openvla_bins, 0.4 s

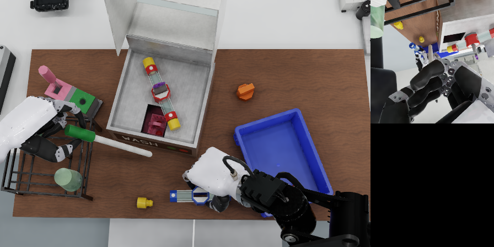R 32 147 869, -39 62 68, -69 -69 23, 35, tips -56 110 186, -63 170 204, -63 120 151, -83 124 141, -103 129 132. L -185 18 757, 86 26 44, 25 -96 8, 18, tips 36 117 188, 39 173 198, 43 127 147, 64 131 139, 85 135 132. Camera 976, -3 -26 -96

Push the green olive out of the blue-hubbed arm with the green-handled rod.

111 142 157 141 136 126 0 128 128 128 128 128 128 128 128 128 128 128 128 128 128 128 113 94 123 142 85 154 0 128 128 128 128 128 128 128 128 128 128 128 128 128 128 128
